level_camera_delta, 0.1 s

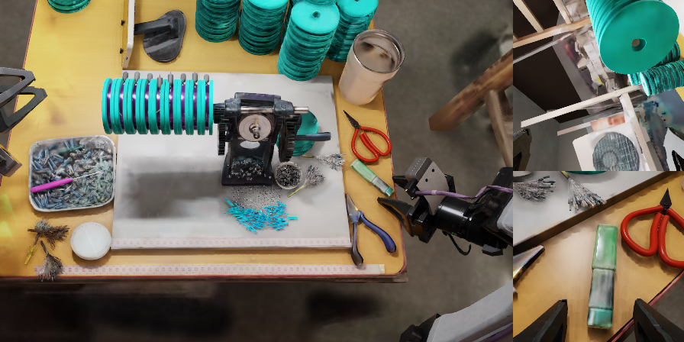R 324 823 299, -66 54 53, 59 -6 80, 43. L -227 613 347, 91 1 41, -14 95 29, 89. Camera 838, 10 92 37, 99 -11 0

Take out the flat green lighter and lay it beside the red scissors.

R494496494497500505501 L500500500500500500501
